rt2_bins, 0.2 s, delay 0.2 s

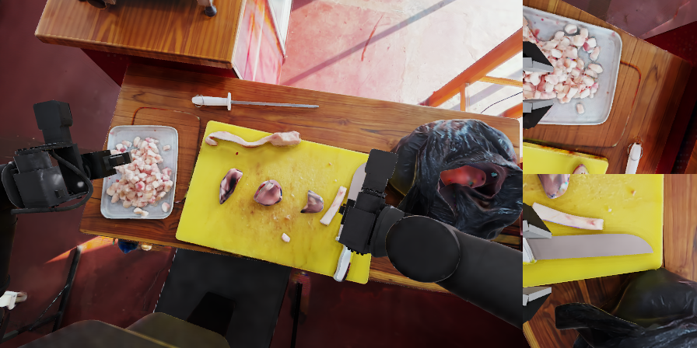R 329 -296 140, 18 -33 -93, -5 -94 33, 53. L 278 305 139, 40 4 -92, 42 -90 14, 31. Camera 240 -70 734, 18 6 -98, 31 -95 0

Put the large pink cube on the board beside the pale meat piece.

0 127 107 136 135 127 130 125 118 124 119 123 148 150 180
